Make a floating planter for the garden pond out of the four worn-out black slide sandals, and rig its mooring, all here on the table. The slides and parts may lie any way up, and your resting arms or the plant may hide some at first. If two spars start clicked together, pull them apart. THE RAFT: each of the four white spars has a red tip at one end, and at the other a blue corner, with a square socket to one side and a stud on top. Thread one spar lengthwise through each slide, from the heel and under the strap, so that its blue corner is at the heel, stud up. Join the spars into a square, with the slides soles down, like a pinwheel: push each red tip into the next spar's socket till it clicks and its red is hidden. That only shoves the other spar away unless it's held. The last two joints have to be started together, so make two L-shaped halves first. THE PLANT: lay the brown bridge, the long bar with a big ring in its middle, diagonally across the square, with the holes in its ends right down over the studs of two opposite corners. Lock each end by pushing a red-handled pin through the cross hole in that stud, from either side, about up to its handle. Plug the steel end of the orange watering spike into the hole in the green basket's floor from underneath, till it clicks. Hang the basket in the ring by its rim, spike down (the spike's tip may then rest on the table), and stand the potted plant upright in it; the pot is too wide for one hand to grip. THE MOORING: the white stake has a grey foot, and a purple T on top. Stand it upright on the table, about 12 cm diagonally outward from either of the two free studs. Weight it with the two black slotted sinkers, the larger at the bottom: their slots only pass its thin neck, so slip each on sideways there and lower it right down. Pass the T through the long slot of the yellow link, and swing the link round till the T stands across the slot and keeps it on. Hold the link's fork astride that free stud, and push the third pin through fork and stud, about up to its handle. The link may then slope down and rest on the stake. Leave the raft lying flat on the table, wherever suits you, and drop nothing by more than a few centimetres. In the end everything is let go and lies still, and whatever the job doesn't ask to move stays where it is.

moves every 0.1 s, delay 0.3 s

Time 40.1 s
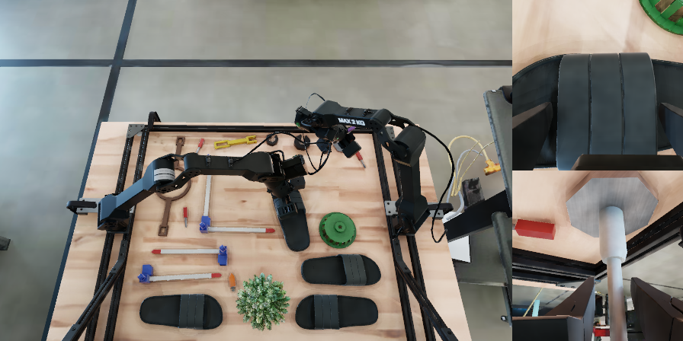C565 R586744401562571534451500587024 L532749339540591488517479404076

R487494497514508517523 L465495490503503506500
R483499496517511523511 L450502487504504509500
R481499496518513525500 L442503485505505510500
R480500496516514527500 L438503483505506511500
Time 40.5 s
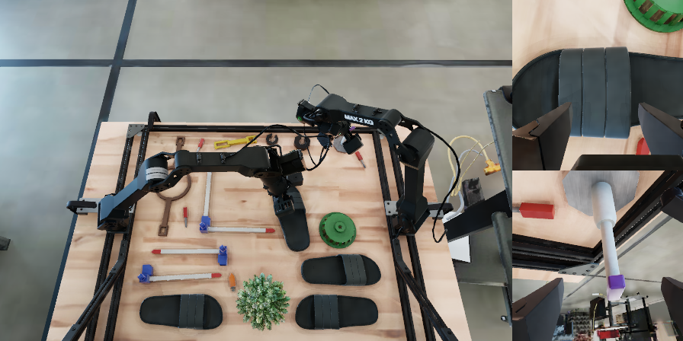C565 R583738400555574538458485589076 L524742337535593488515482403047

R481501496515515528500 L438502483505506511500
R481502496513515529500 L438502483504505511500
R481503496512515529500 L438503483504505511500
R480505496510515530500 L438502484504506511500
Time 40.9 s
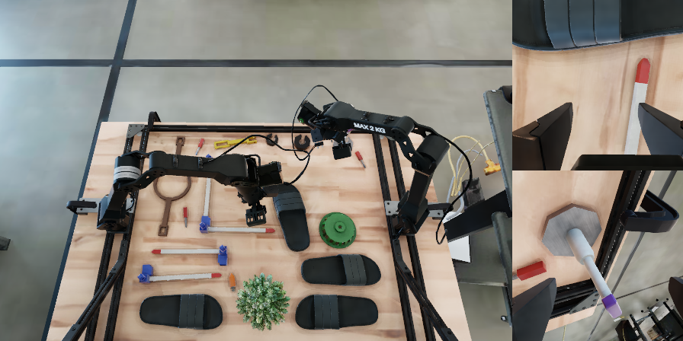C565 R576738399535580548487454588078 L500742330521597493510490401047

R480506496509515531500 L439501484504506511500
R480508495507515531500 L448501486503505510500
R481509495505515531500 L457501489502504508500
R480511495503515532500 L470501492501502506500
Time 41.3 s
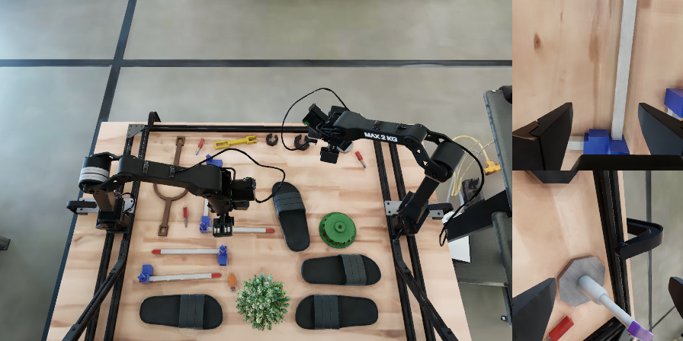C565 R568741397513582555527443578078 L476742324506600497503497400047

R480512496502514532500 L479501495501502504500
R481514495500513532500 L490500498
R481513496498513532500 L496500500
R483511496497511528500
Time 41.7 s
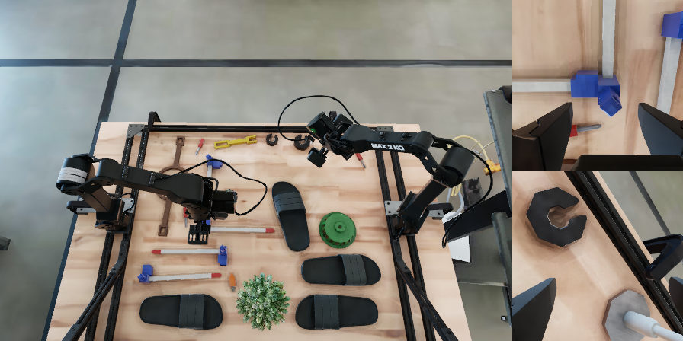C565 R560746395490579560564459565078 L463742320498600499498499400047

R486510497496509523500
R491507498497506516500
R493504498498505511500
R497502499499503505500
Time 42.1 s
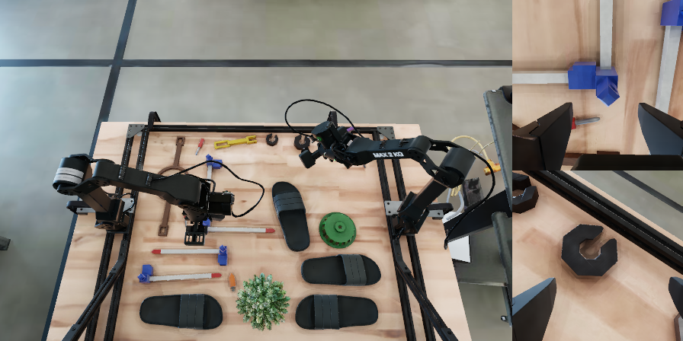C565 R554751393471573561584490553078 L462742320497600499498499400047

hold
hold
hold
hold
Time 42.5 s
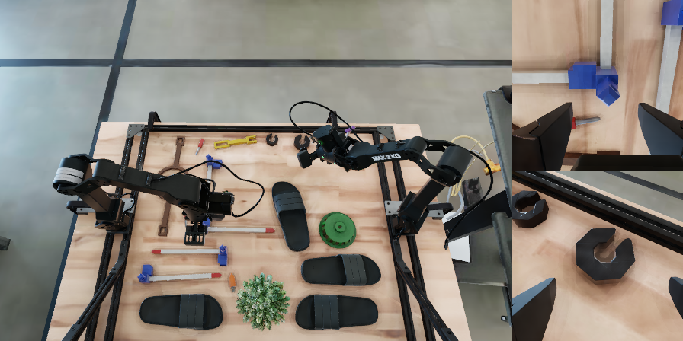C565 R552752392466572561587499549078 L462742320497600499498499400047

hold
R494507509500496500500
R489515517500494501500
R486519521501495501500
R486520521
R490517517
R493512512
